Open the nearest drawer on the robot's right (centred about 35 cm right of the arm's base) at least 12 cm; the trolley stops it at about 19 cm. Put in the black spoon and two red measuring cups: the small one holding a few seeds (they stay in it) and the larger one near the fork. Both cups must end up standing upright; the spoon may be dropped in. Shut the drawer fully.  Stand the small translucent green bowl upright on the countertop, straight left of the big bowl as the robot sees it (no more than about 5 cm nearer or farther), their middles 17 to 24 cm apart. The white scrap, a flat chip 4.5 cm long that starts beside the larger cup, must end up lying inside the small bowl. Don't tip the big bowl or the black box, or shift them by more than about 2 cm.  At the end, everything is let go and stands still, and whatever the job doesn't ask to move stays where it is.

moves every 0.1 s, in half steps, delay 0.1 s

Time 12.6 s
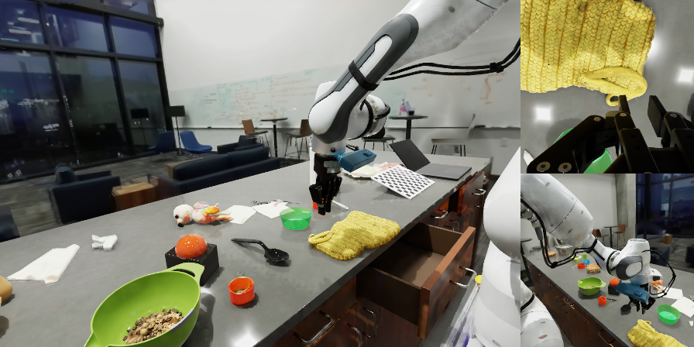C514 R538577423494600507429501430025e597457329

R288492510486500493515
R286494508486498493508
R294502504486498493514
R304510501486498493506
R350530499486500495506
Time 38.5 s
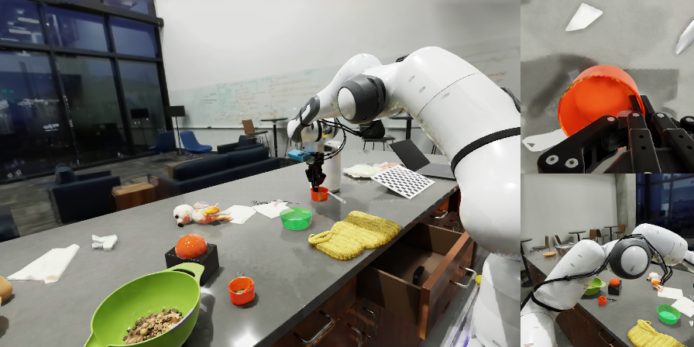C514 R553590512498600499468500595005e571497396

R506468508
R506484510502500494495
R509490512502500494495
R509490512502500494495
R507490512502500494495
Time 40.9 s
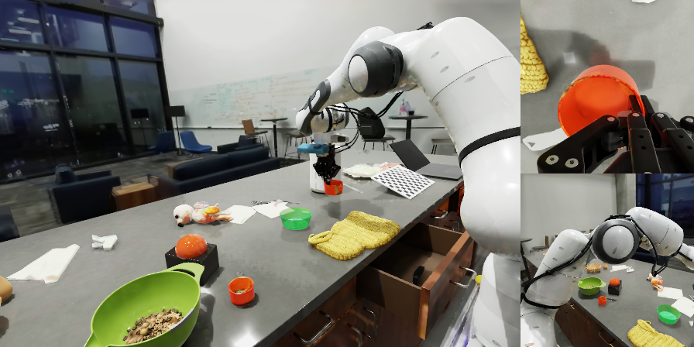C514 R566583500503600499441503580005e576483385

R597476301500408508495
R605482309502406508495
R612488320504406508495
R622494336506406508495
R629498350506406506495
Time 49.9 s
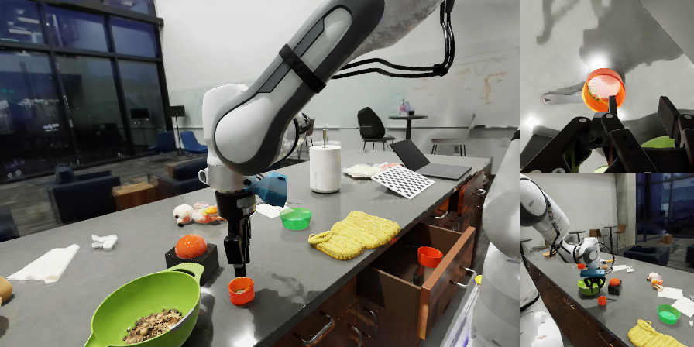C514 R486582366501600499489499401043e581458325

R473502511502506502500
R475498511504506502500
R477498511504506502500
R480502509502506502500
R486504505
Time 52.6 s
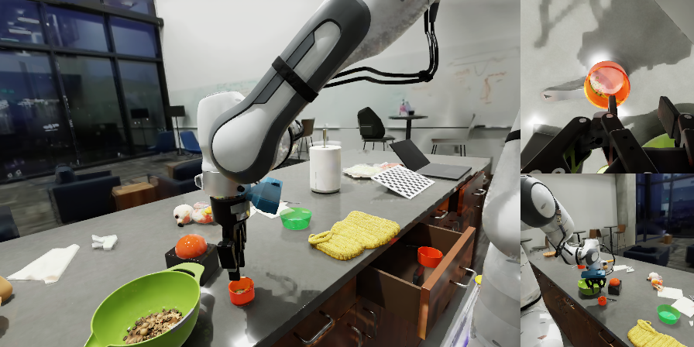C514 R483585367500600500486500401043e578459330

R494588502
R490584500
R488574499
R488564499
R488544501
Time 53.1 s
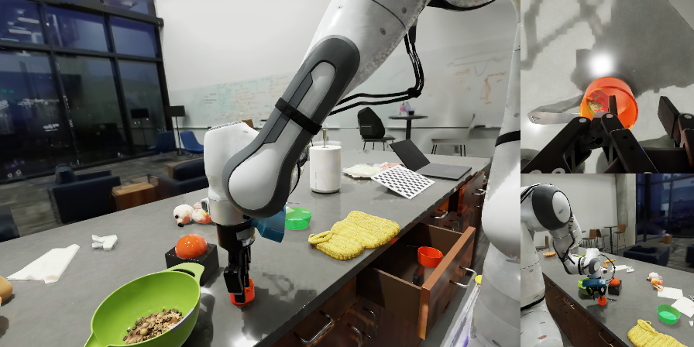C514 R484598367500600501487501401043e572460337

R490528502
R490516504
R490510506
R490508506
R490508506
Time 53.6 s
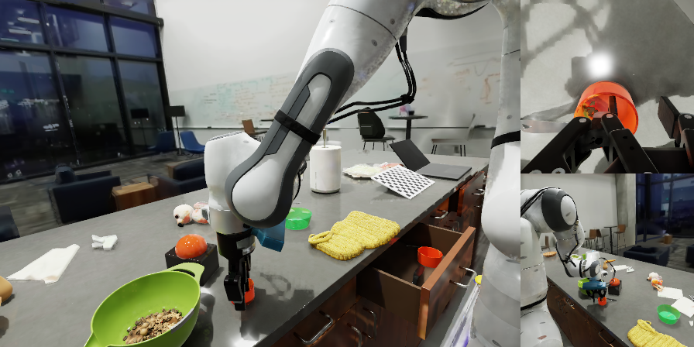C514 R484602367500600500487500401043e570461340

R492508504
R492508504
R492506502
R494502500
R496500498
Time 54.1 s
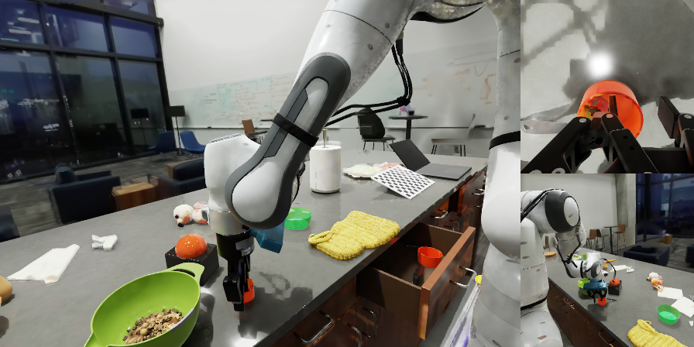C514 R483603368500600500486500401043e569462341

hold
hold
hold
hold
hold
hold
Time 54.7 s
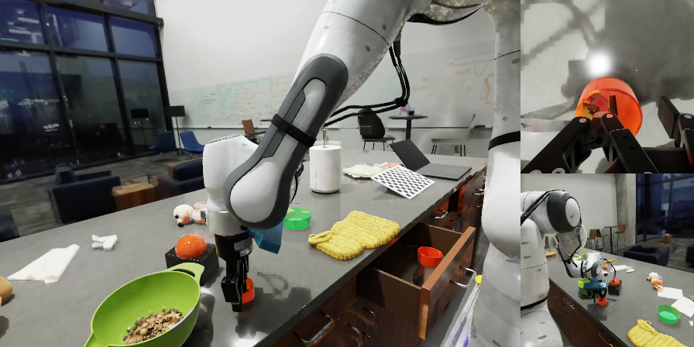C514 R482603368500600499486499401043e569462342

R504498502
R504498502
R504498502
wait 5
R502498500500500498460
R502498498500500498460
R504498498500500498460
R504500498500500498470
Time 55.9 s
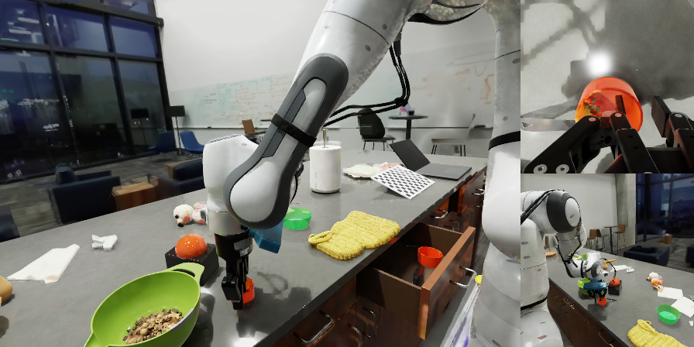C514 R482603368499600500486500401026e569462342

R504500500500500498480
R502500500500500498489
R502500500500500500494
R502502500500500500495
R502504498500500500495
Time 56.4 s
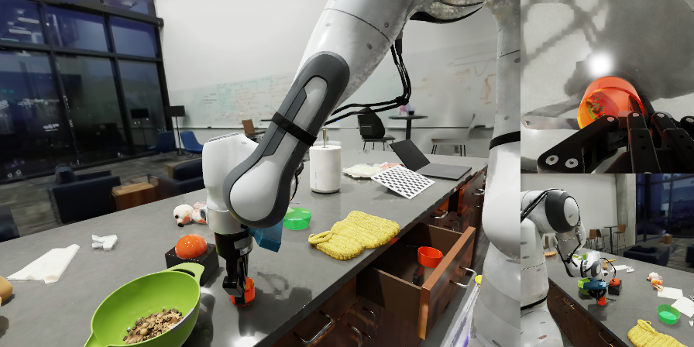C514 R483602368500600500486500401006e569462341

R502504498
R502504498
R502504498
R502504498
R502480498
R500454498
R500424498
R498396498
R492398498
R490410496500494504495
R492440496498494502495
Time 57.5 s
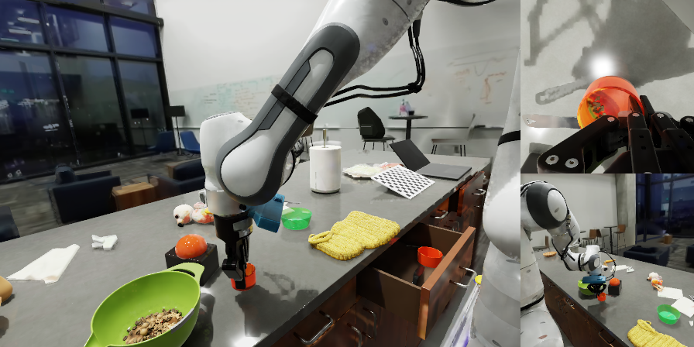C514 R484592368501600501484501401004e574460334

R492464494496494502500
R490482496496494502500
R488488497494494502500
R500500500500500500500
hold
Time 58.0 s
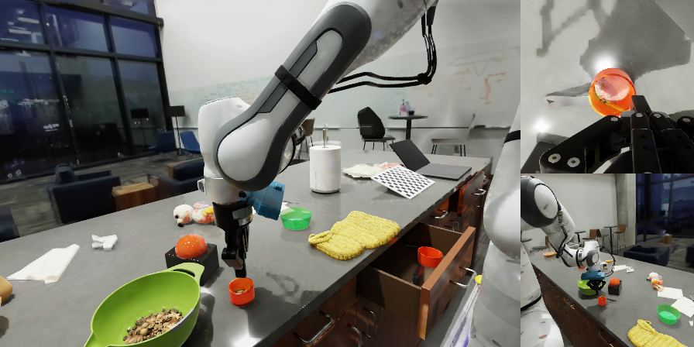C514 R484587368502600502484502401001e578459330

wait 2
R498500504500518500540
R496502506500534502540
R492502510500560502540
R489504515500578502531
R485506517500590502522
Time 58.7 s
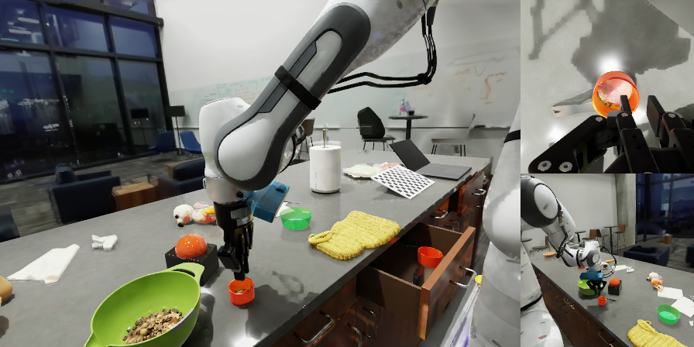C514 R485587369502600502465502406026e578459330

R479506517500594504512
R475508519500598504500
R471508519500598504500
R469508522500600504500
R469508522500600504500
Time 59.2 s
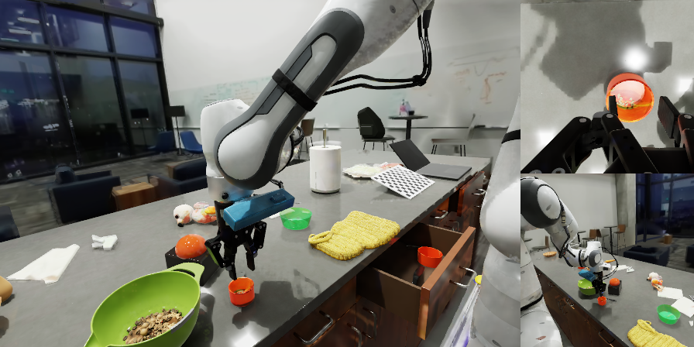C514 R484588371502600501417502444043e577459332

R469510522500600504500
R469510522500598504500
R469510522500596504500
R469510523500594504500
R471510523500592504500
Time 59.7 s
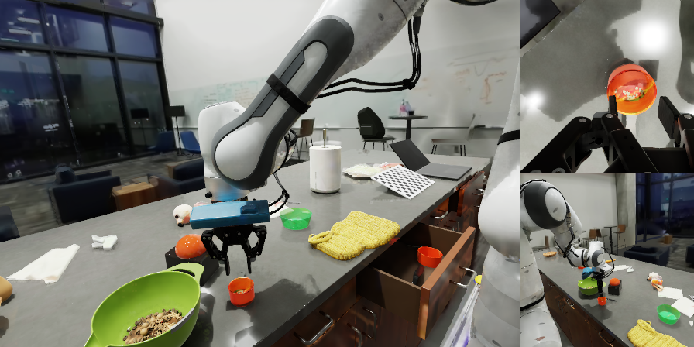C514 R482588374502600501400501504043e575460335

R471510525500590504500
R473522523500578504500
R475532521500568504500
R477554517500544504500
R479572511498524504500
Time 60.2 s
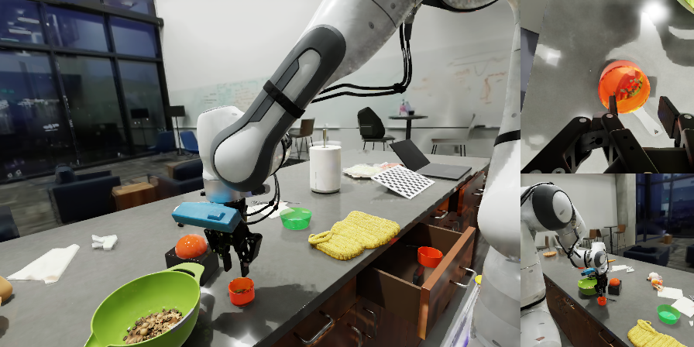C514 R481590376501600501413501550043e573460338

R478576507498512504500
R482576505498506504500
R482554503
R484534501
R484516501
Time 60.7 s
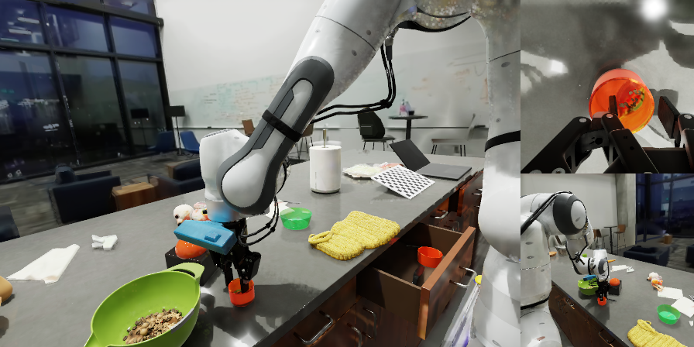C514 R480602378501600500419501558043e567463346

R484506503
R484504503
R486504505
R488504503
R492506502
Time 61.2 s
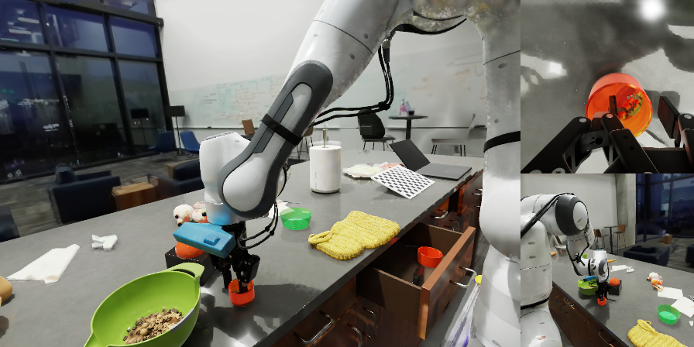C514 R479602378500600500419500559043e566464347

R494504502
R496504502
hold
hold
hold
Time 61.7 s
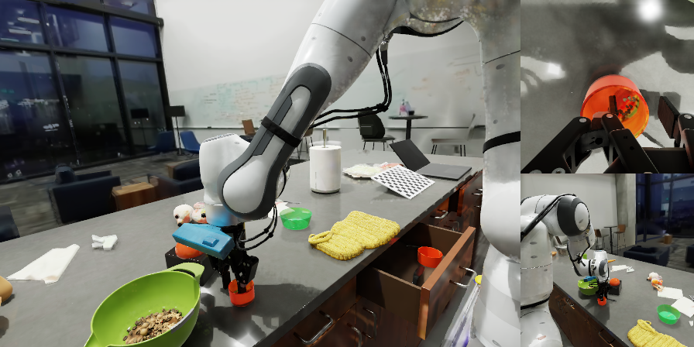C514 R478603378499600500419499559043e566464348

hold
R500498498500500498460
R502498498500500498460
R502498498500500498460
R504500500500500498470
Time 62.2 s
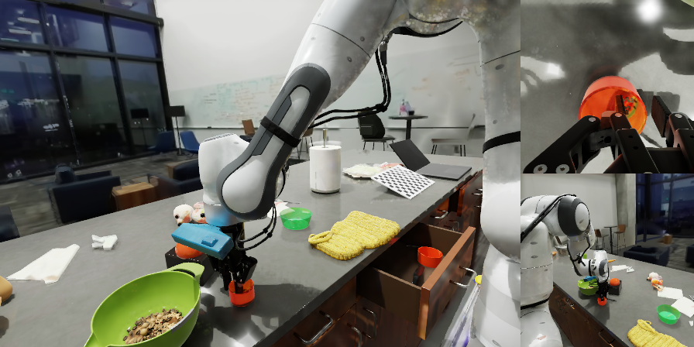C514 R478603378499600500419499559031e566464348

R504500500500500498480
R504500500500500498490
R504500500500500498494
R504500500500500498494
R504500500500500498494
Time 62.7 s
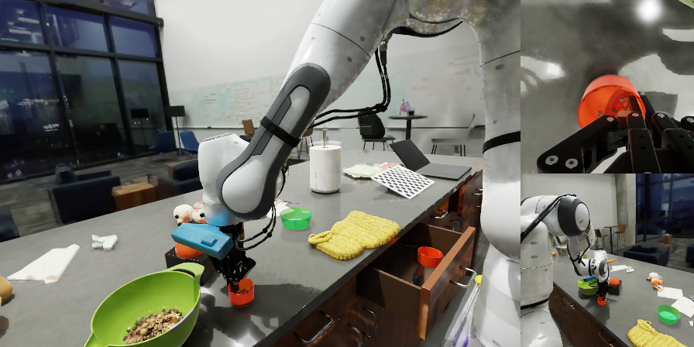C514 R478603378499600500419499559006e566464348

hold
hold
hold
hold
R500476500
R500450500
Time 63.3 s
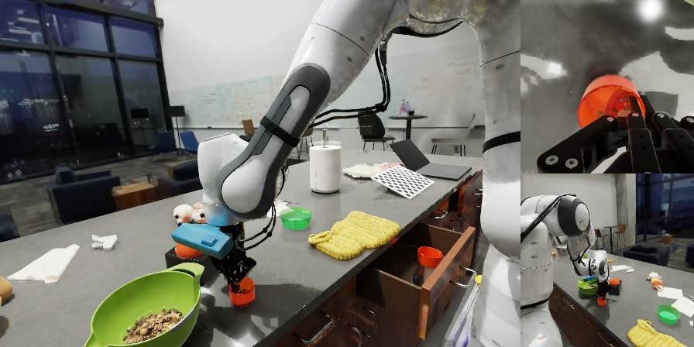C514 R478603378500600500419500559006e566464348

R500418500
R500392496
R500396494
R502412490
R503444488498494502495
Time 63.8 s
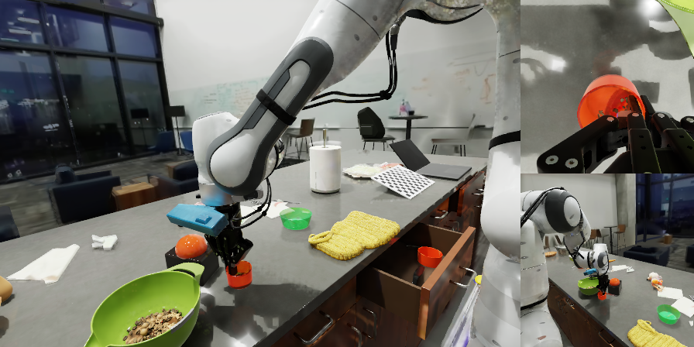C514 R477591379501600501421500561006e570462343

R505470488496494502495
R504486490496494502495
R502492490496494504495
R500492490496496504495
R500492490496496504495
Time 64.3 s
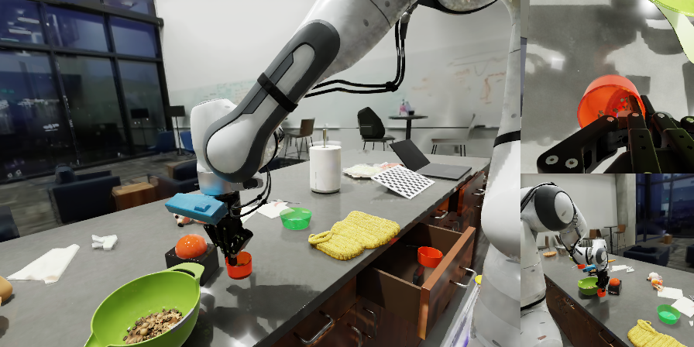C514 R478587379502600502420500560006e572461339

R502492494
R504494498
R506496500
R506500502
R504502502
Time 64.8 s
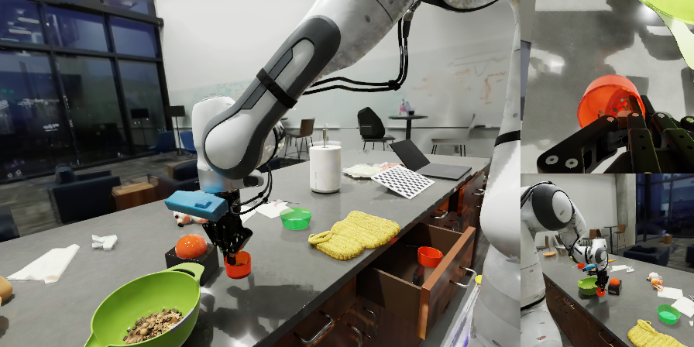C514 R478585378500600500419500559006e573460338

hold
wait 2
R496500500
R496500500
R496500500
hold
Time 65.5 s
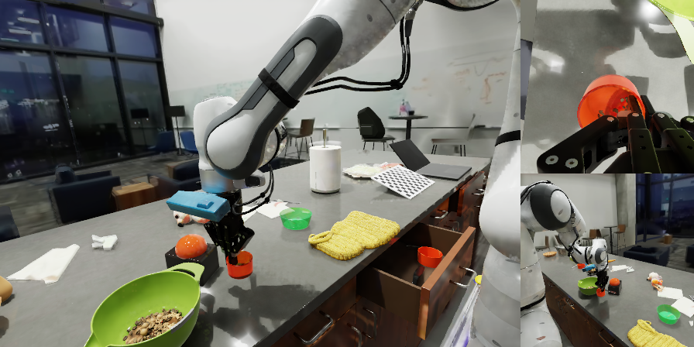C514 R478585378500600500419500559006e573460338

hold
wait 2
R530500507500490500495
R561500515500480500495
R611496529500464500495
R652492541502454500495
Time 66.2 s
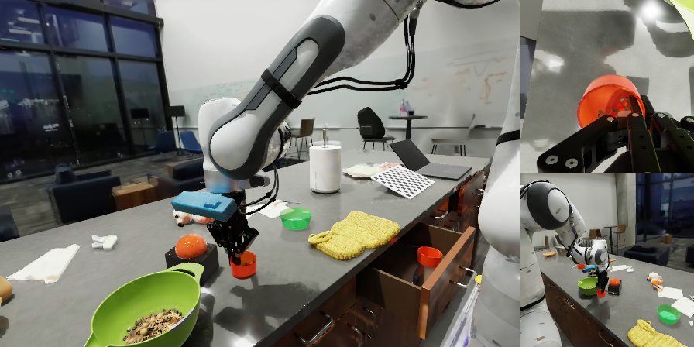C514 R482586378500600499416501554006e575460336

R678486548504446500495
R690484547504442502495
R694482543504440502495
R692482539504440502495
R690484535504440502495
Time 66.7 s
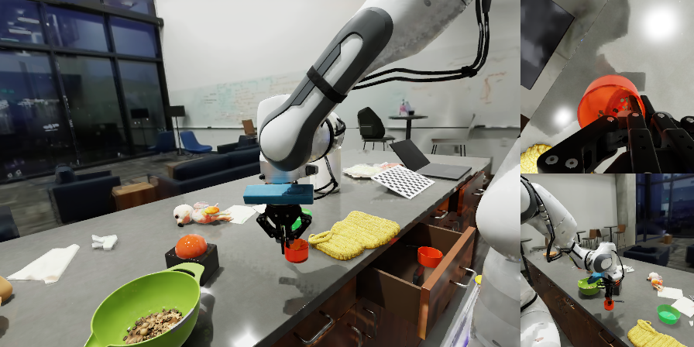C514 R510586387501600498403501526006e587458324

R688484533502438502495
R688486533502438502495
R690486533502436500495
R690486535500436498495
R688484535500436498495
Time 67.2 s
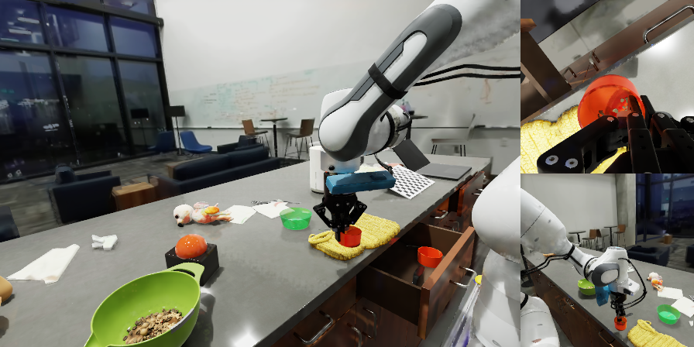C514 R548585397499600500401499484006e603460309

R686484539500436498495
R684486543500436498495
R681488551498438496495
R679488558498438496495
R678488570496438496495
